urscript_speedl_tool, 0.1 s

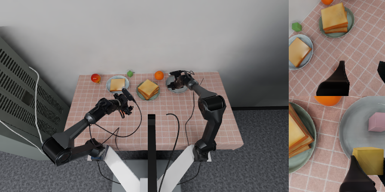R 199 897 628, -10 91 40, 97 0 25, 32. L -111 786 432, 36 79 49, 60 20 -78, 59. Camera 976, -2 85 52, 100 2 0

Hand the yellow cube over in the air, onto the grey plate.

speedl(in_tool([0.031, 0.092, 0.099, -0.08, -0.19, 0.19]), a=5) # right
rq_move(187) # right
speedl(in_tool([0.000, 0.000, 0.000, 0.00, 0.00, 0.00]), a=5) # left
rq_move(97) # left
